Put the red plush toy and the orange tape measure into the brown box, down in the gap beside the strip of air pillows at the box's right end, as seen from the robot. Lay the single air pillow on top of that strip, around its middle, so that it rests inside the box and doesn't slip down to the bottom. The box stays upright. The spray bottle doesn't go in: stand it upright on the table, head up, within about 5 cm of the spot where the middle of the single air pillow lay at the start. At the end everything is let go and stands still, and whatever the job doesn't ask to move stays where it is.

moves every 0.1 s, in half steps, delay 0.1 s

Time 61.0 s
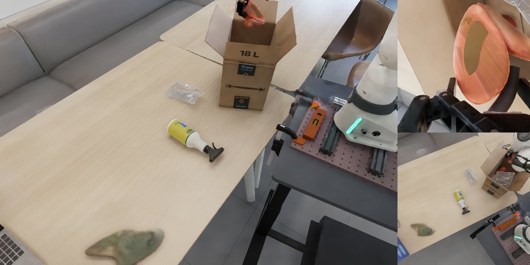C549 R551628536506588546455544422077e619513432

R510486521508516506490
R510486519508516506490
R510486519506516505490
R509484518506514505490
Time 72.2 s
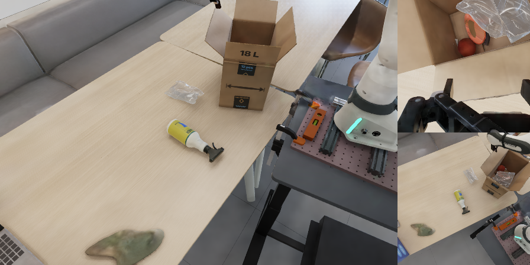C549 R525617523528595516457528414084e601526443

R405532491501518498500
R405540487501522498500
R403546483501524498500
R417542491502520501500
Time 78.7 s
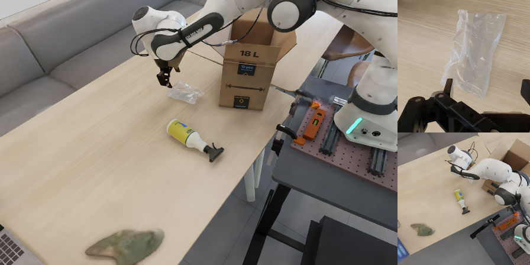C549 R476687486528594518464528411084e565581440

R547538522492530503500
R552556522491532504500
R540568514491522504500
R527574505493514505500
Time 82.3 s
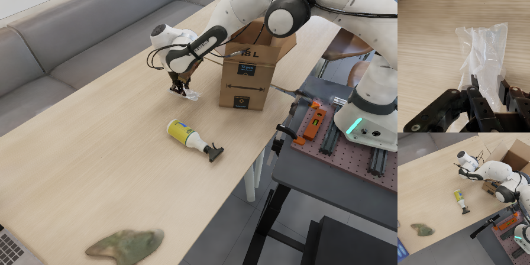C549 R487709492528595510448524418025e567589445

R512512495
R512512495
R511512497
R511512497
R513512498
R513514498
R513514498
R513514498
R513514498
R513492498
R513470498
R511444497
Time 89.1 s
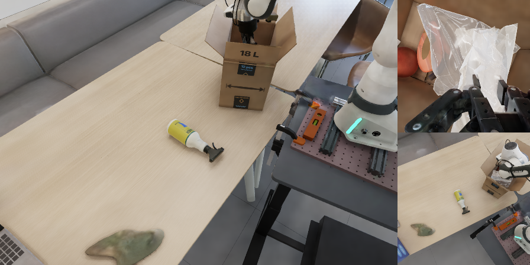C549 R557663499521598503522498402022e612519442

R511540492505494498490
R509534491505494498490
R506528492505496498490
R506526492505496498490
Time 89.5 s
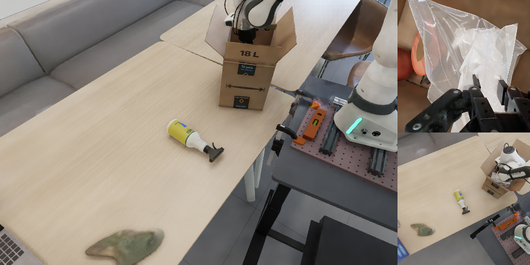C549 R557671499521598503522498402022e609523445

R504520493505496498490
R504516493505494498490
R503514495505494498490
R503514495505494498490
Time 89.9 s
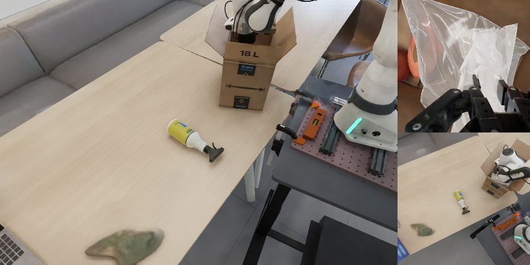C549 R558675499522598503522498402022e607525447

R503516495505494498490
R503516495505494498490
R503512495505496498490
R503506495505496498490
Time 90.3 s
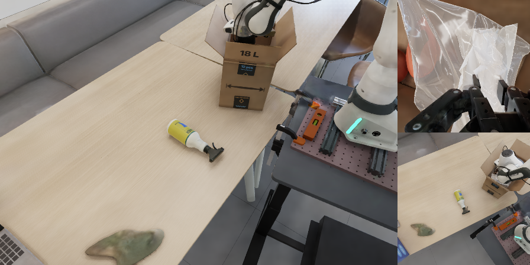C549 R558677499522598503522498402022e606526448

R503500495505494498490
R504496493505494498490
R504494493505494498490
R504494493505494498490
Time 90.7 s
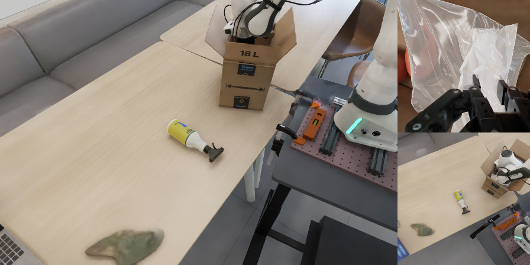C549 R558678499522597504522499402022e605527449

R503494490
R505494491502498501540
R506496489502500501540
R506494492500500500540
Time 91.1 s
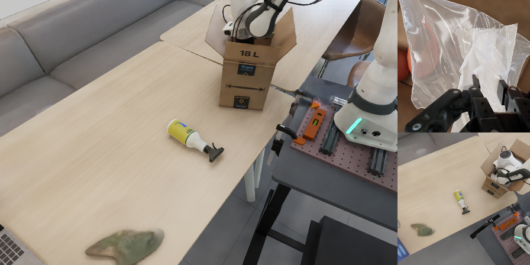C549 R557679499522597506524500403027e605527449

R505492494500500500540
R504490497500500500540
R503492499500500500534
R501494498500500500524
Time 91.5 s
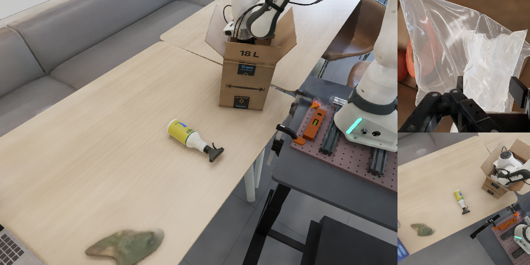C549 R558678499522597506524501403064e605526448

R501498498500500500515
R501502498498500499506
hold
hold
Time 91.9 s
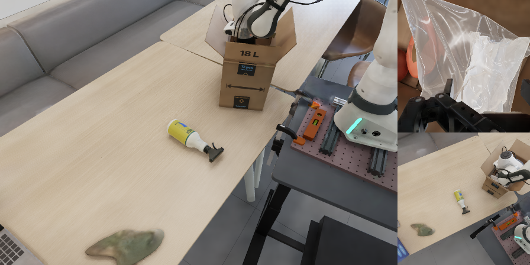C549 R558677498522597506524501403083e606525448

hold
hold
hold
hold
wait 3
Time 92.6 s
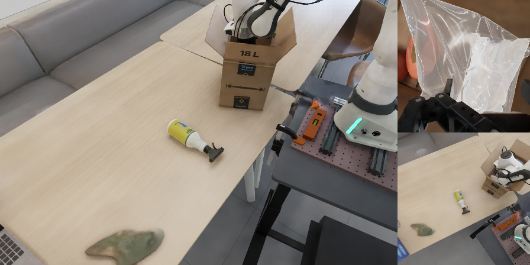C549 R558678498523597506524501403083e606526448

hold
hold
R496502503
R496502503
R496502503
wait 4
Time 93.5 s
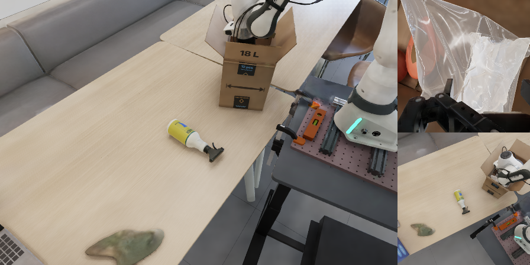C549 R558678498523597506524500403083e606526448

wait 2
R511476492
R521452486
R518420487
R517392489
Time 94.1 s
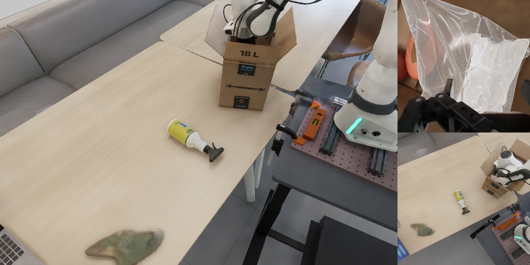C549 R558676498523597505524499403083e607525447

R515374488
R515368485
R517370484
R517376484
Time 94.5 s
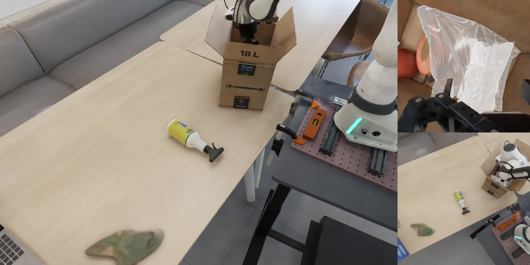C549 R558661499523597505524499403083e612519440

R514380482
R510384480
R493384474503506504500
R477382470502512505500
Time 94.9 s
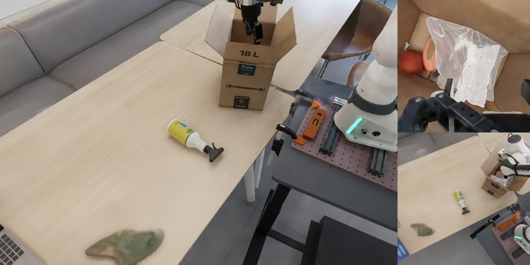C549 R558644498523597505524499403083e619513431

R444382460503522508500
R418384453502532510500
R396394444502540510500
R383404439503544508500
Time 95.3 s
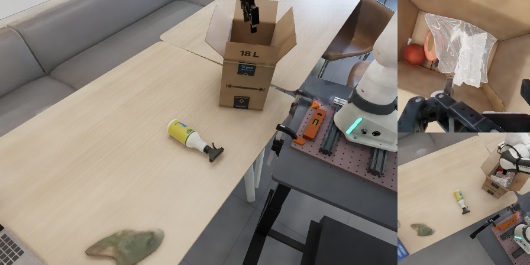C549 R549627492520598503515500401083e622510424

R391430441503542508500
R401452447503538506500
R412472452502536505500
R434488466501528503500
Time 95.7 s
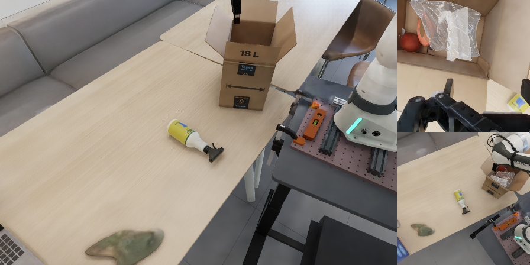C549 R534615483516599501498501400083e621511422

R436500462503528508500
R434508457503530511500
R427512446505532516500
R438510459506526514500
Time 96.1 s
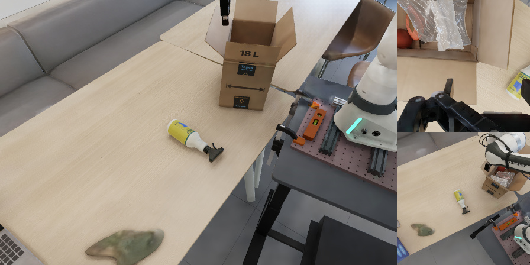C549 R524614476513599499486501401083e618511423

R442520456508526515500
R443530453509530518500
R439542444510532521500
R456538455508526515500
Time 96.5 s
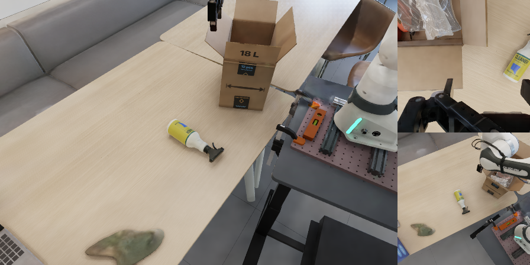C549 R515616469505600501475502403083e616512422

R460544452508526515500
R461548453511530517500
R457554448512532520500
R469546459512526515500
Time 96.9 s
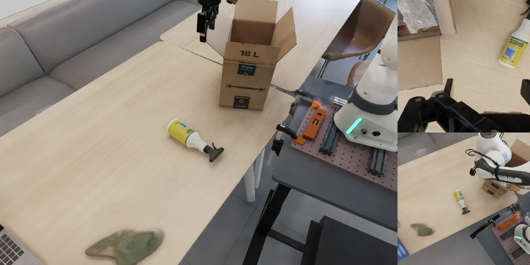C549 R507622460498600503464502407083e614512422

R472550458513524514500
R472554458517526515500
R468564454519528516500
R476554460513524514500
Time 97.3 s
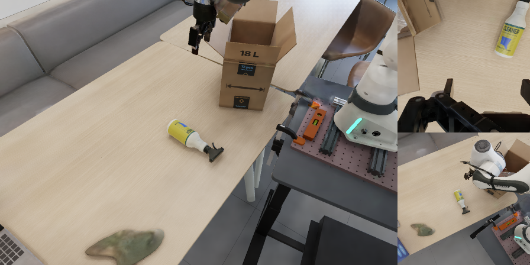C549 R502629453492599508453503412083e612513421

R477558457511520513500
R479560458513520514500
R477568452515520515500
R484556460511514513500
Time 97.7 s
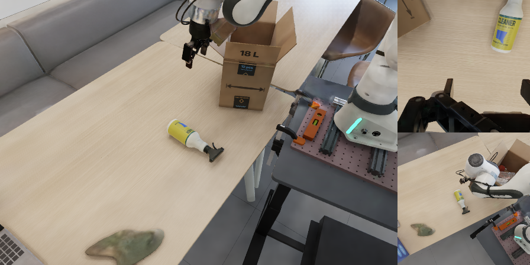C549 R498637446488598514445505417083e608515421

R487562460508510511500
R489564460508508511500
R487574455508508511500
R491562461506506510500
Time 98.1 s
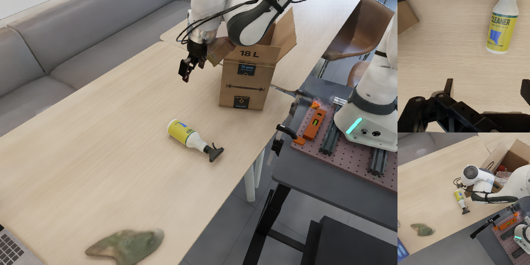C549 R495646439485597518441506420083e602517422

R494566459506506510500
R496570460506504510500
R499578454508504511500
R500564462506504510500
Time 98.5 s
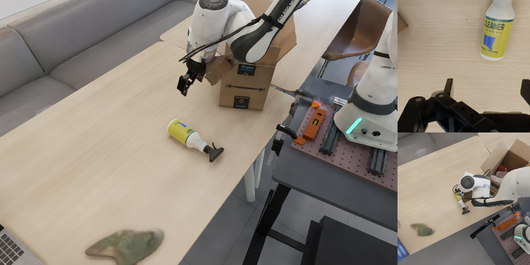C549 R494656433483596522439507421083e596521421

R502566458504504509500
R502568458506504510500
R499576454506504510500
R498562461504504509500
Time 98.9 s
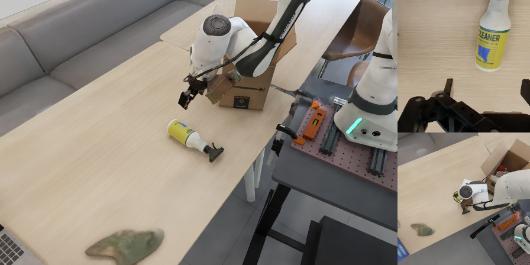C549 R495666427481595525438508422083e590525419

R495564461504504509500
R492560464504502509500
R492556467503502511500e461534475
R494552468502502510500
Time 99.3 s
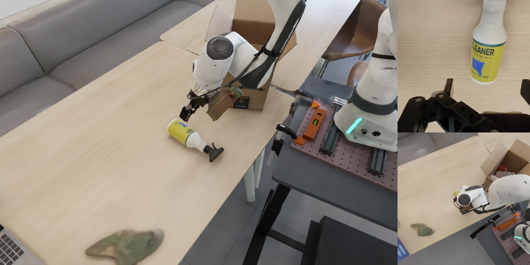C549 R496676421480594528436509424083e584530415

R494546472503502508500
R494538477501502507500
R495530479501500507500
R494524481501500507500
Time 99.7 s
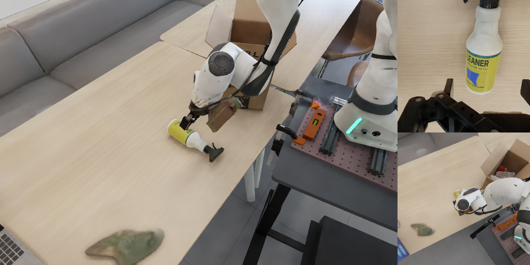C549 R496682418479593529435509425083e580533413

R498522483501500507500
R498520483499500506500
R498520483499500506500
R499518484
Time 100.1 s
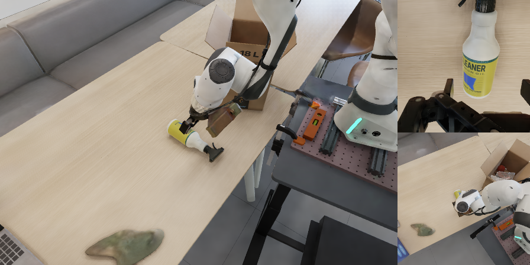C549 R495685416478593530434509425083e578535411

R499514488
R498510490
R499506493
R499504493
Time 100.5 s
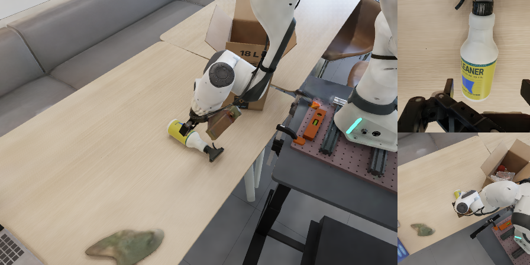C549 R495686416478593531434509426083e577537410

R500504491
R502504492
R504504493
R505504496
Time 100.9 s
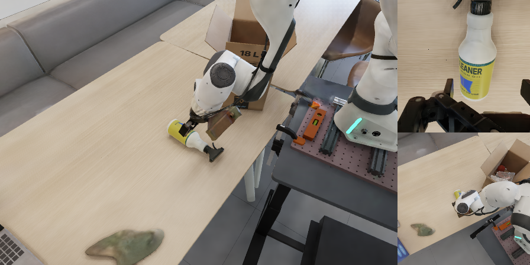C549 R495686415476592530434508425083e577537410

R504502497
hold
hold
hold
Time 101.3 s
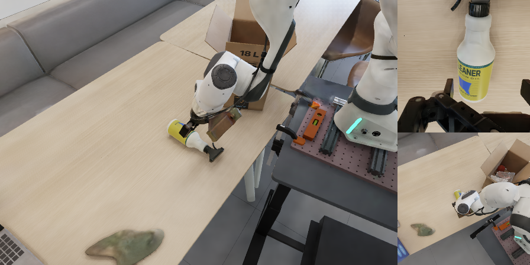C549 R495687415476592530434507425083e577537409

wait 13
R498514508
R493532517
R486558527
R480580535
R473586531
R467584525
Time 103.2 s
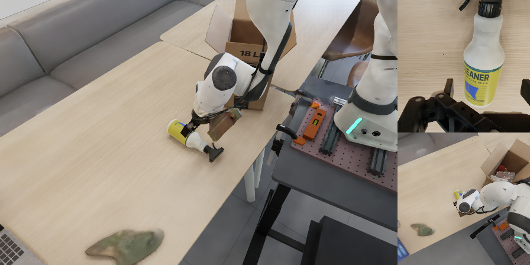C549 R496692418476592530434507425083e575540410

R464576517
R464568513
R469550508
R469546508
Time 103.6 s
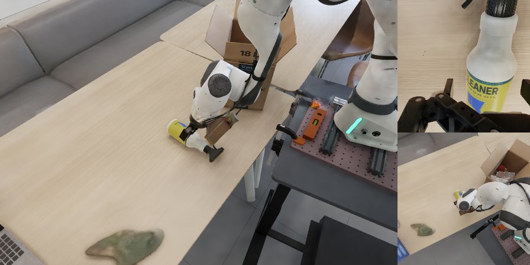C549 R494701421477593530434508425083e570548410

R471542508
R473540509
R477536506
R478536507
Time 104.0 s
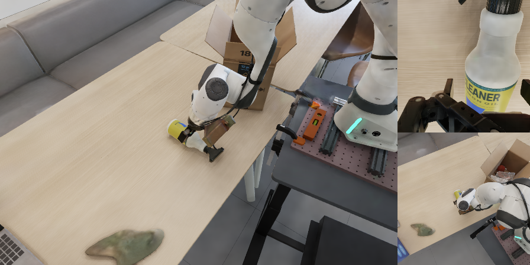C549 R493704423477592530434508425083e568551410

R478534507
R478536507
R478536507
R481534506
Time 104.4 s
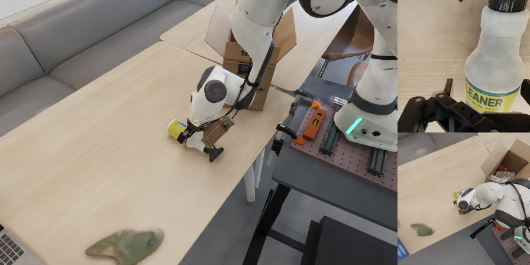C549 R492707423477592530434508425083e567554410

R482530504
R483524502
R484520501
R486518502
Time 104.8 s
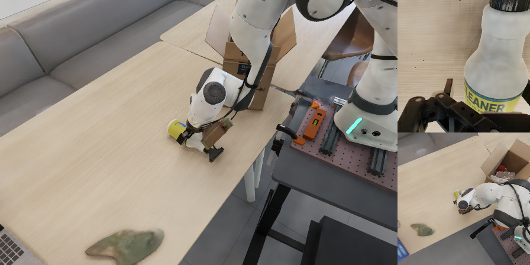C549 R491709424477592530434508425083e566556410

R486516502
R488516501
R492512503500498500460
R496508500500498500460
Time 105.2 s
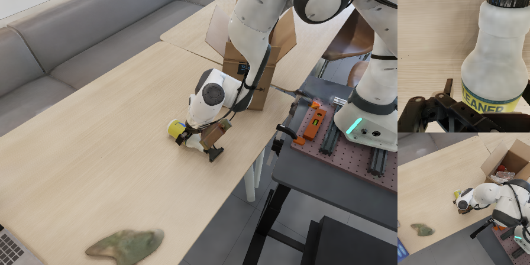C549 R490710424476592530434507425082e565557411

R498502499500498500460
R500498500500500500460
R502498501500500500460
R502498501500500500460
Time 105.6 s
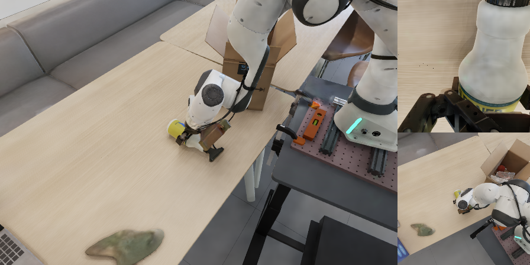C549 R489711424475592530435507424068e565558411

R502498501500500500460
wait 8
R502478501
R502456501
R500432509499498497490
R496408516497494496490
R497398528491482486490
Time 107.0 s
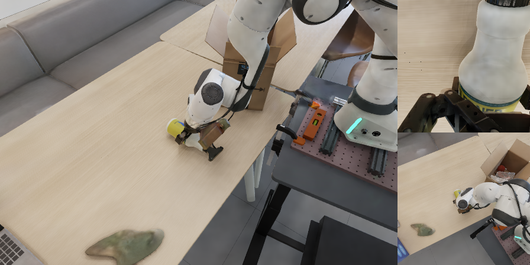C549 R488709424475592529435506424068e565557413

R502396539487472477490
R508404549484464469490
R513414554483458467490
R514422552485454463490
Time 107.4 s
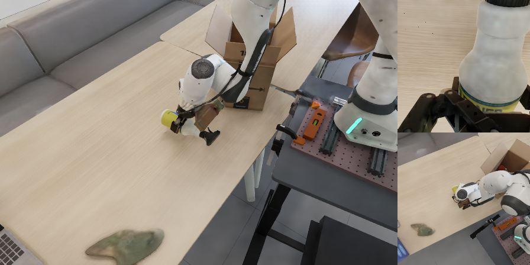C549 R483699431479596520445505416068e570552427

R513430545484452462490
R507436538486452461490
R502440535486452461490
R498450535486452461490
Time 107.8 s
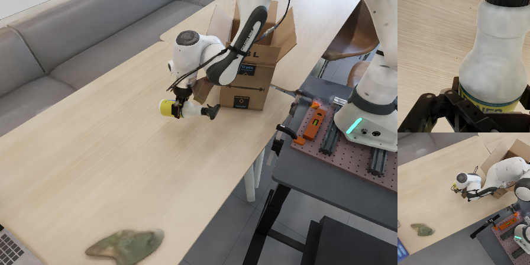C549 R483690442492599511465507406068e577550442

R496460534485452459490
R497470532485452459490
R497476528486452461490
R497480523486452461490
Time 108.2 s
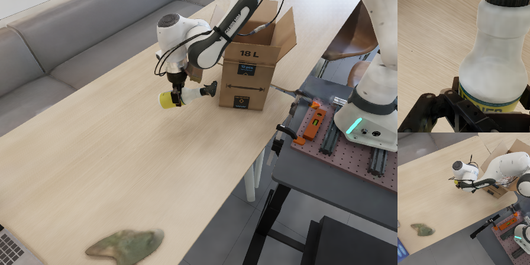C549 R483684453509599509488510401068e577553447

R498482521488452462490
R498482521489452460490
R498482521492452460490
R495482522496450460490
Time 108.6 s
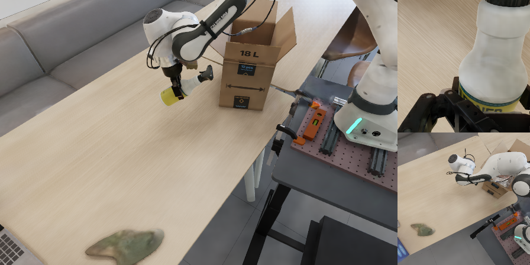C549 R484683461524597511511508401068e574561448

R495484527500450462490
R496486534504448462490
R499486538506448463490
R498484539508450463490
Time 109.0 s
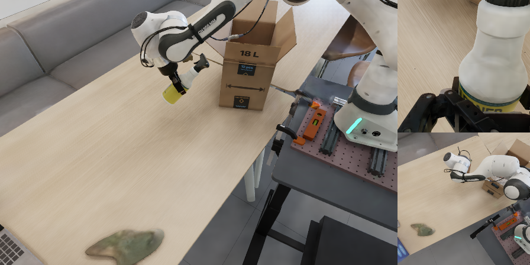C549 R484682469537591519534506406068e569571444

R498482542510450463490
R498480542512450464490
R499478540514450464490
R501478537517452464490
